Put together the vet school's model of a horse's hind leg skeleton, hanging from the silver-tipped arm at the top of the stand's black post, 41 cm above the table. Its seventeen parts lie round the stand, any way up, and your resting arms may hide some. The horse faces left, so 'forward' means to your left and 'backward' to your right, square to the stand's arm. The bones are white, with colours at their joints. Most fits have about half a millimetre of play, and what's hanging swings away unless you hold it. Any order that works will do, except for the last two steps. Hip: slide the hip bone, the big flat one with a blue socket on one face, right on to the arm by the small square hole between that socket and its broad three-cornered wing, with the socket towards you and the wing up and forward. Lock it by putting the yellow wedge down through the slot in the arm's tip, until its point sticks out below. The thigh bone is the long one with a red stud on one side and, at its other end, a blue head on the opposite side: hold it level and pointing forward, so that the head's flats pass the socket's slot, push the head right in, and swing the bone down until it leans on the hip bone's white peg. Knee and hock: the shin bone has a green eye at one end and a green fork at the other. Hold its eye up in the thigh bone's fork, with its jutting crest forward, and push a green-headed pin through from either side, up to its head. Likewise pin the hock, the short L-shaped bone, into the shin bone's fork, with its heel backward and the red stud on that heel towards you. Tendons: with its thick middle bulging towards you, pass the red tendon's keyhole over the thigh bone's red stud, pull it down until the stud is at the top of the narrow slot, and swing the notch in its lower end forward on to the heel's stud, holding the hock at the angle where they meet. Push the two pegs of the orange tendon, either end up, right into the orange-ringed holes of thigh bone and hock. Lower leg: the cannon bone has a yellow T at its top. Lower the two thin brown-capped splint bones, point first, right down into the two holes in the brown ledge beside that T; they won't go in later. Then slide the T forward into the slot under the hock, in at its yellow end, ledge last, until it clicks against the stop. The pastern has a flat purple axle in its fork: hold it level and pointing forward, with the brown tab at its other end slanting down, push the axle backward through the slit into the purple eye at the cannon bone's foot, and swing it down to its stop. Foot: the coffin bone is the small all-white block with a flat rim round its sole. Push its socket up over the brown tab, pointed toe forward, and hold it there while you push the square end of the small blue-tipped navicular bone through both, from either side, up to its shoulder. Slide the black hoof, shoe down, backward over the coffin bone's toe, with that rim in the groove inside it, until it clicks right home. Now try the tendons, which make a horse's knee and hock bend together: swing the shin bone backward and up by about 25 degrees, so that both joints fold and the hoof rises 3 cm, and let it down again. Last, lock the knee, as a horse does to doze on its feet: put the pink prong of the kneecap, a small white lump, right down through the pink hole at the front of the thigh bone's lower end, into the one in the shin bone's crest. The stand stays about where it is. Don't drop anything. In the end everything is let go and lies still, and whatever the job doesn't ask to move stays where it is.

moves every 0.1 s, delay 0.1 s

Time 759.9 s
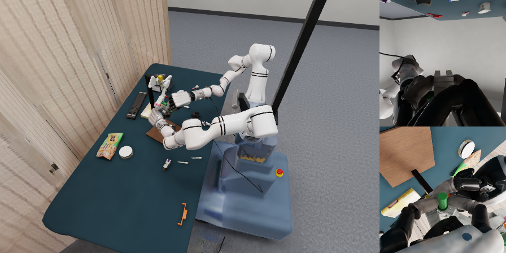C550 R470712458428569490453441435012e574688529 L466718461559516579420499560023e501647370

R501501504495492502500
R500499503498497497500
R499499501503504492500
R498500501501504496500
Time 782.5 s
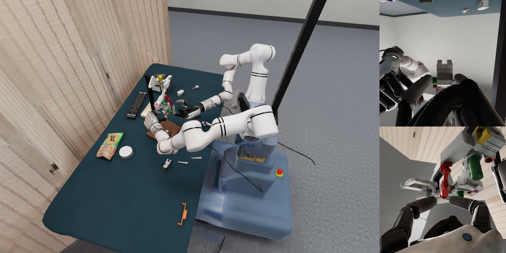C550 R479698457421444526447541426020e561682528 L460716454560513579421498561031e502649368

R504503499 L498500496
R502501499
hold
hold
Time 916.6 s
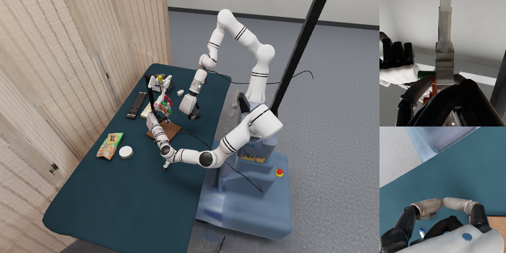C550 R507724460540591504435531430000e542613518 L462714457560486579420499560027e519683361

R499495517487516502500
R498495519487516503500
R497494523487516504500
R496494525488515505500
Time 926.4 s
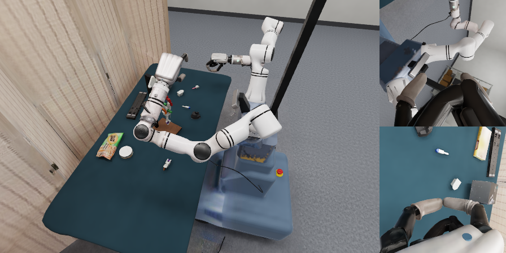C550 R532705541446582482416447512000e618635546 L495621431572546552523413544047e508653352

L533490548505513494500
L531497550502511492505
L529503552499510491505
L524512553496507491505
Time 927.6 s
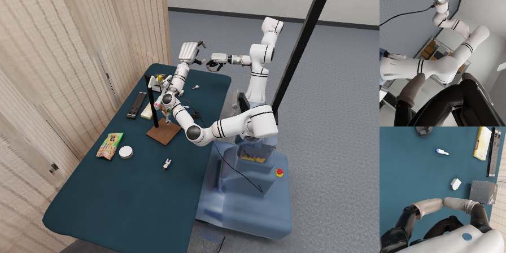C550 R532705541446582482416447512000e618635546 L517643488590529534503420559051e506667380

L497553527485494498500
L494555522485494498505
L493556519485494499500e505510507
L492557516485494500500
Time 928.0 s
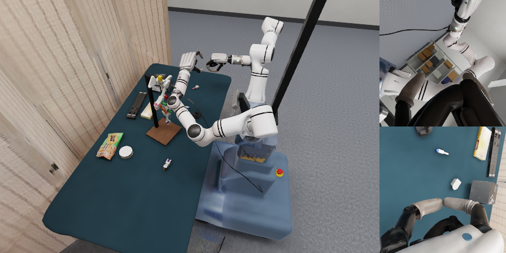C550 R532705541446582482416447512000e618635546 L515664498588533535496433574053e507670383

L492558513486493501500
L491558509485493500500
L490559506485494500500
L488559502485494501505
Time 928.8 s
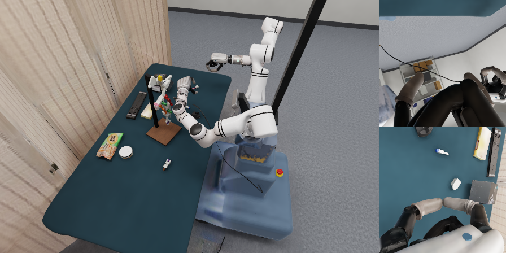C550 R532705541446582482416447512000e618635546 L506711502580550533482468593056e510674386

L488556488485494503500
L488556484485494503500
L488556482485494503500
L489548483487495503500
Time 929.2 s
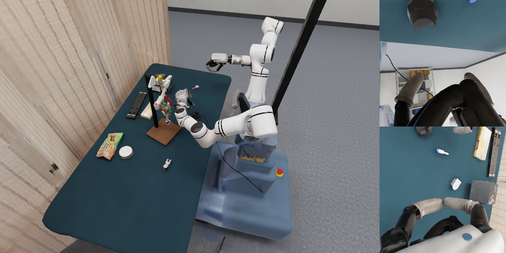C550 R532705541446582482416447512000e618635546 L501733497576559528474488596057e511675388

L491541485488496503500
L498533493493498502500
L504528499
L508519502
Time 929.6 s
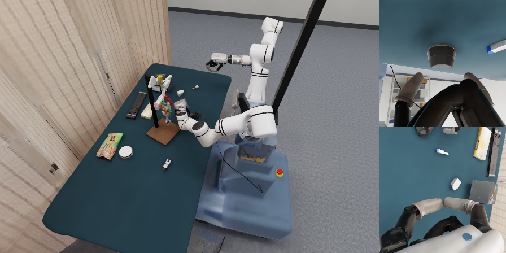C550 R532705541446582482416447512000e618635546 L498749492572566523470499595057e512677391

L507513502
L503506501
L502501501
hold
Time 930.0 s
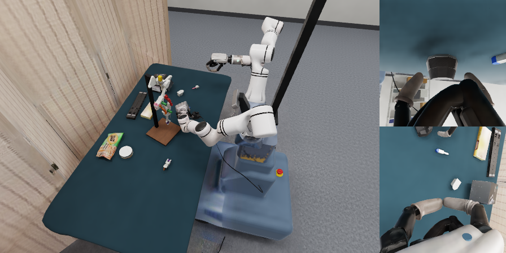C550 R532705541446582482416447512000e618635546 L500754493572565523470499595057e516680394

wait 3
L507510501
L514520503
L517519504
L515513504
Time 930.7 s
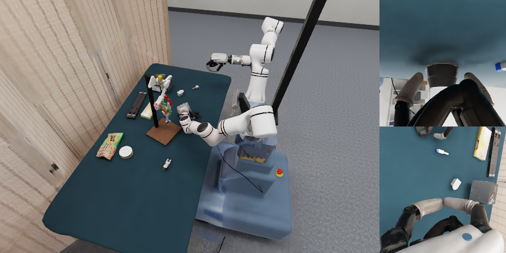C550 R532705541446582482416447512000e618635546 L503758493572566523470499595057e519683395

L508506503501500499460
L502502501500500499460
L499500500500499499460
L500500500500500500460
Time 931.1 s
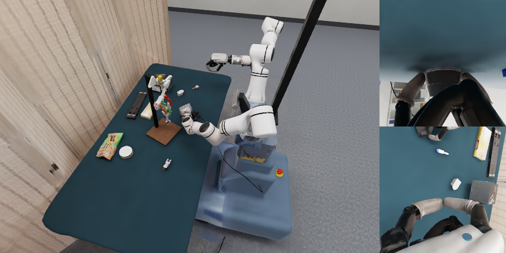C550 R532705541446582482416447512000e618635546 L506760494573565523470499595050e521684397

L500500500500500500460
L500494500
L500488500
L499473499
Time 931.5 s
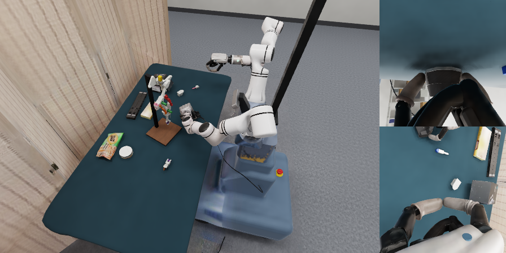C550 R532705541446582482416447512000e618635546 L506759495573564523470499596050e519683396

L498461498
L496474497
L495493497
hold
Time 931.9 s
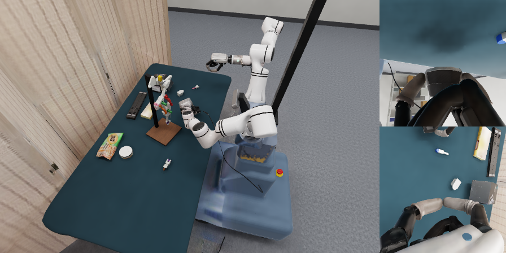C550 R532705541446582482416447512000e617635546 L506748494573565523470499596050e512677390

hold
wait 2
R490509504496503498514 L500485494499497500490
R480518507492507497509 L500470487498495501490
R471526508487511496510 L496458479496493503490
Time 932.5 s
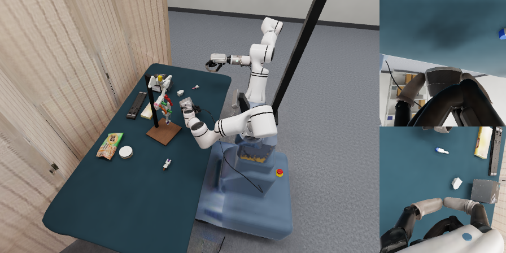C550 R529707543447583482415449516002e616636547 L507744493573564525468500595050e509672388

R467530509485512495509 L494453476495492504490
R466531510485513494514 L494450475495492505490
R465531510486513494511 L495450474495491504490
R465531509485513495515 L496449474495490503490
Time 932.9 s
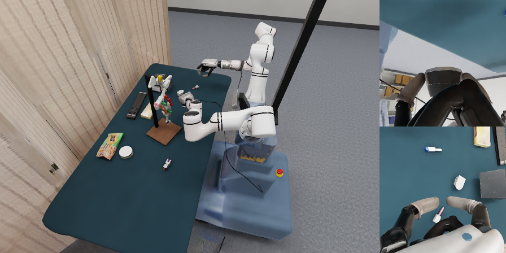C550 R517719547449583476417461539013e610645549 L507725484568568528457505590050e501648381

R465531510485513495512 L496449474495490504490
R466532510485513495515 L495449474495491504490
R465531509484513495512 L495450473495490504490
R465531508484512495508 L494449472495489504490e534428494
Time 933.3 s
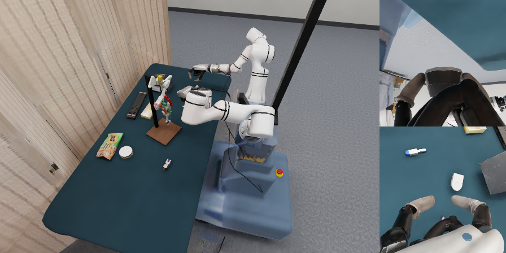C550 R503732553450581469424477561027e598654550 L506705473561572532445509583050e505620378

R465531508485512495505 L494450472495490504490e544429493
R469528507487511495500 L492449472495490505490
R473524504488510496500 L493450472495489504490
R483520500493505498500 L492450471495488504490
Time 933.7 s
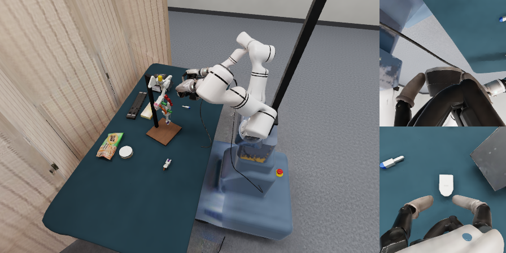C550 R491743557450578462435495576030e585661549 L503686460552578534433513573050e522595375

R492519495 L492450472496487503490
R496520494 L491451472496486502490
R496520494 L489451472497485502490
R498512495 L486454470497484502490
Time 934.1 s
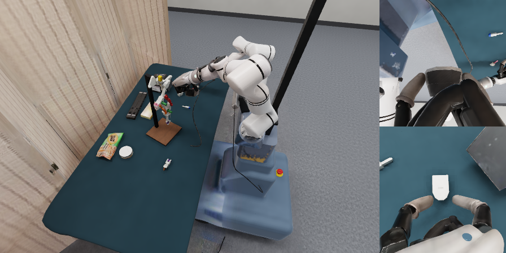C550 R487751557449577461437498578030e580666546 L499668447542584534421516559050e541583367

R499504496 L484456469495485503490
L482458468494485503490
L481460468494485503490
L478461467494484504490
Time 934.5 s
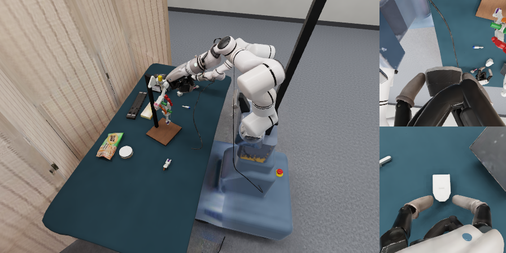C550 R487753556450577460437499577030e580668545 L492651433531589534409516539050e547582361

L477462468494485504490
L475463468493486504490
L474463468493485503490
L479470474495488503490
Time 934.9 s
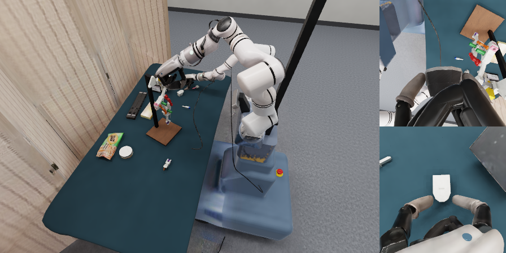C550 R487753556450577460437499577030e579668545 L482636420519593531403514518050e547582363

L485478482496491502490
L491486489497494501490
L493490493499496501490
L497495496
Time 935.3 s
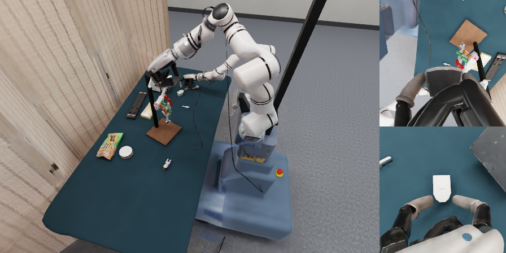C550 R487753556450577460437499577030e579668545 L477628413513595528401512505050e545582367

L498498499
hold
hold
R496511496
R491522492
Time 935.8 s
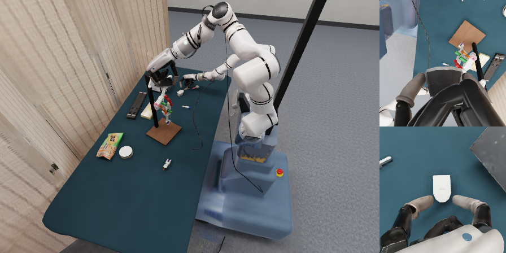C550 R486753556450577460437499578030e579669545 L476627412513595528401512505050e545582367

R491522489
R492515491
R496507497501500500465
R499502499501500500465
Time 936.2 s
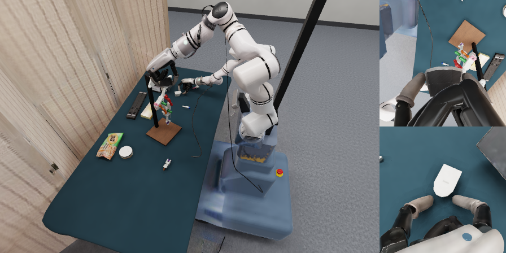C550 R483760553450577460437499577022e576674541 L476627412513595528401512505050e545582367

R500500501501500500489
hold
hold
hold
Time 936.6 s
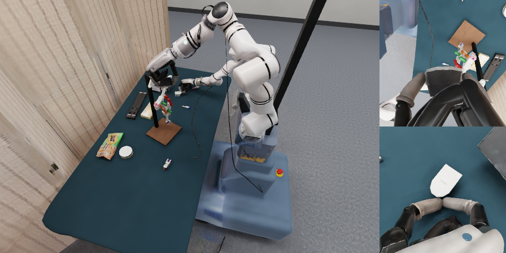C550 R483761553450577460437498577000e575675540 L476627412512595528401512504050e545582367

R500494501
R500488501
R500471502
R501458503
R501470506
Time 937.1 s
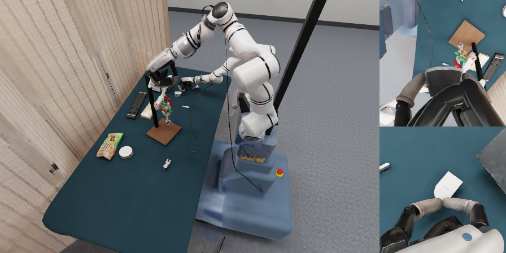C550 R483753551451577460435498576000e576670543 L476627412512595528401512505050e545582367

R501490507
R502501502
hold
hold
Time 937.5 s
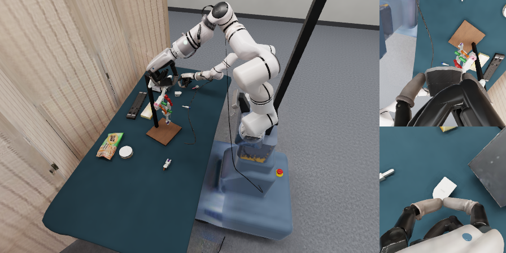C550 R483748553450577461436498577000e577665546 L476627412512595528401512505050e545582367

hold
R506492505500500500519
R511484508500500500519
R513480513500501500532
R513480512500501500524
R507488508500500500513
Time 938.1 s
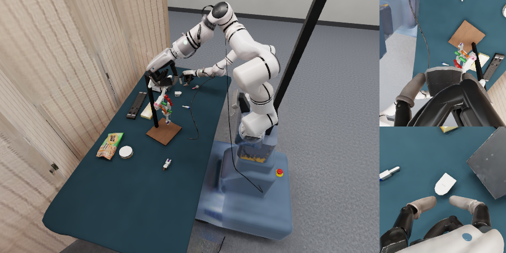C550 R487742555450577460436498577024e580660548 L476627412512595528401512505050e545582367

R502496503500500500505
hold
hold
hold
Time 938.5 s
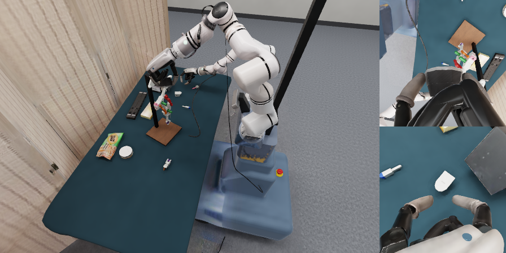C550 R488741557450577460436499577030e581658549 L476627412512595528401512505050e545581368

hold
R490498501500505500500 L497499494495499502490
R479497501500510500500 L494499489491498504490
R471496497500514501500 L492499485488497505490
R470498496500517501500 L491499483487496506490
R477501493499518501500 L490499482486496506490
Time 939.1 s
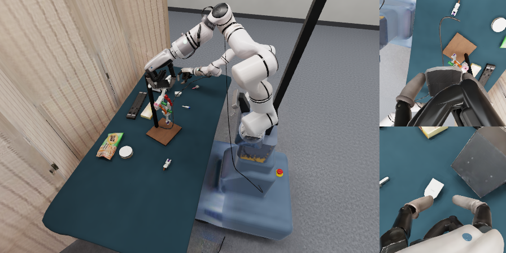C550 R480739558444577470449498586030e572660546 L473626407506599516400506500050e544581370

R483502491499518501500 L491499482485496506490
R495505490499518500500 L492499484487496505490
R503506488499517500500 L493499486489497504490
R514510486500517500500 L496500492493499503490
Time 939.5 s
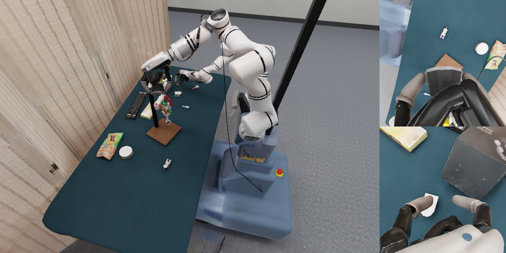C550 R476740555438577484473498596030e559668537 L469626401498600498400498494050e543581375

R519510484500518500500 L500501498
R521511484500515500500
R520510486500513500500
R511514492500507500500
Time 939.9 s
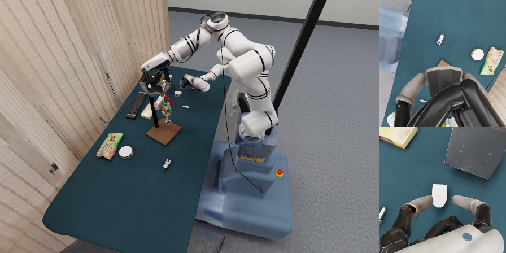C550 R483744550435576499496498600030e554675528 L469626399496600494400496494050e543581376

R500517496
R495516499
R495514497
R496510497
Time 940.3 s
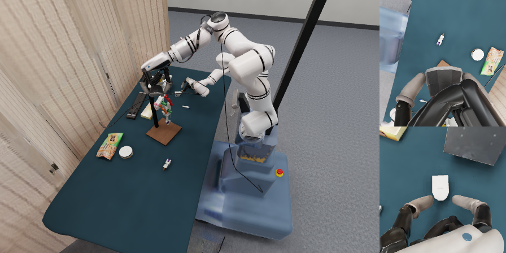C550 R484750550435576502501498600030e553679523 L469626399496600493400496494050e543581376

R497507497
R497502498
R497500498
R498500498
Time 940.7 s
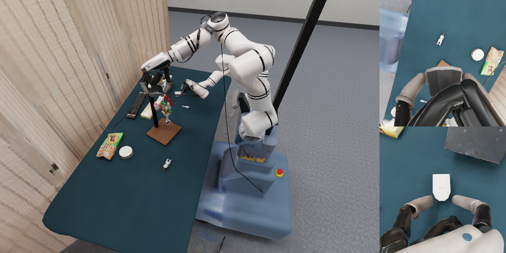C550 R484753549435576502501498600030e553680521 L469626399496600493400496494050e543581376

R498500499
R498500498
R498499498
R499500499
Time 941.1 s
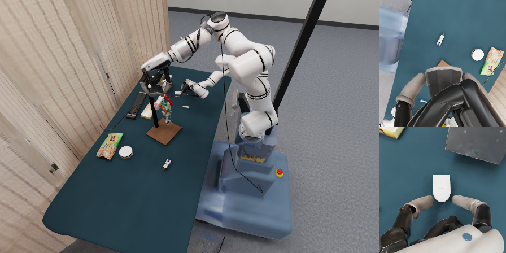C550 R484753549435576502500498600030e552681521 L469626399496600493400496494050e543581376

hold
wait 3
R495511500
R489522500501500499500
R487521496
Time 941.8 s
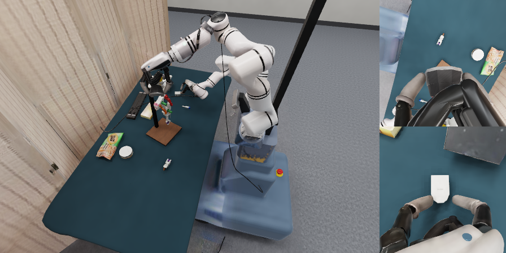C550 R482756550436576503501497600030e552681518 L469626399496600493400496494050e543581376

R488515495
R493507498500500500465
R498502498499500500465
R500500499499500500489
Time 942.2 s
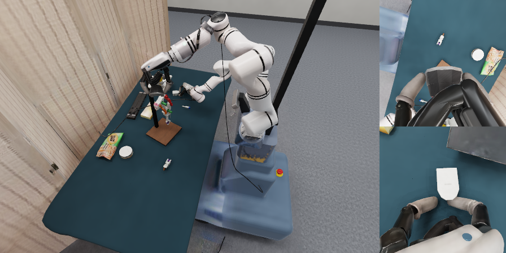C550 R479761549436577502500497600007e549684511 L469626399496600493400496494050e543581376

R501500502
R501500503
R501500502
R500494500
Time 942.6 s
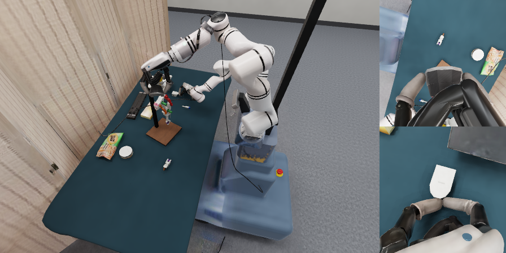C550 R479761549436577502500497600000e549683512 L469626399496600493400496494050e543581376

R500488500
R501471503
R502459503
R501470506e497482518
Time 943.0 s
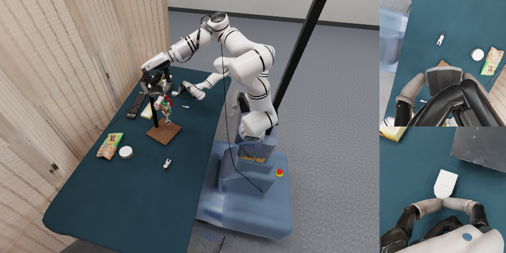C550 R478753547436577501499498600000e549681516 L469626399496600493400496494050e543581376

R501490505e497491506
hold
hold
R512484499500499500538
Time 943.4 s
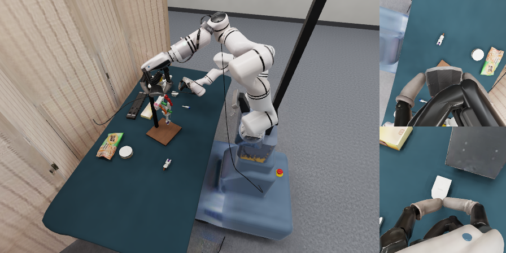C550 R479748549436577502500498600000e549677521 L469626399496600493400496494050e543581376

R525469499500499500538
R521477506502501500525
R509492506501502500506
hold
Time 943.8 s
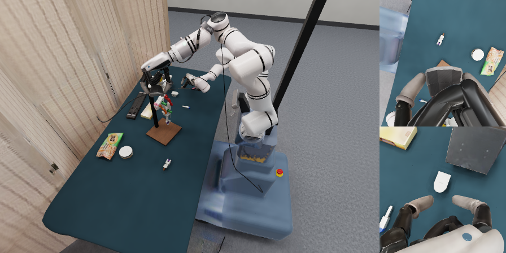C550 R485740548436577502499497600029e552674527 L469626399496600493400496494050e543581376

hold
hold
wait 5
R488511498499499500506
R477521497499498501506
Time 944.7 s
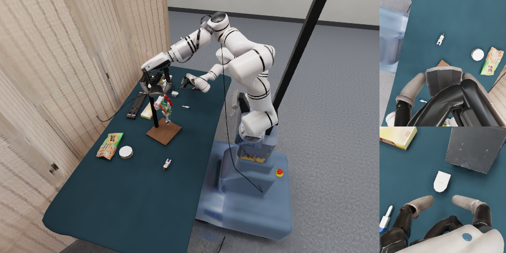C550 R485741549436577502500497600030e552674526 L469626399496600493400496494050e543581376

R480523492498497501505
R489520493
R495516497
R495514496
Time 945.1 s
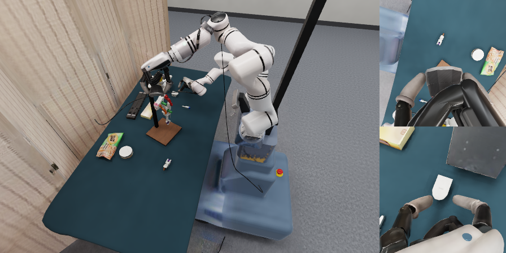C550 R479749549435576500499499600031e550677521 L469626399496600493400496494050e543581376

R495510497
R496507496
R497503497
R498501497
